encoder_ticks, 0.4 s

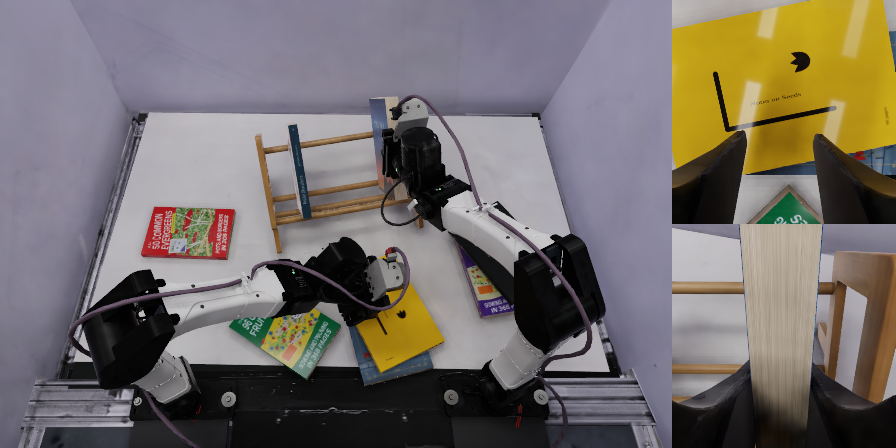R joints 26 97 67 8 14 6, 470 -117 199, 92 18 -34, 19 -98 0, 28. L joints -62 91 54 -7 13 11, 170 -64 94, 16 -72 -67, -98 -22 0, 48. Camera -157 14 953, 51 -1 -86, -1 -100 0
2346,3149,2816,2143,2210,2112,28,1345,3079,2666,1969,2193,2169,48

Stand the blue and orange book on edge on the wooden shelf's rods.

2347,3158,2778,2199,2206,2108,0,1345,3078,2666,1969,2193,2169,49
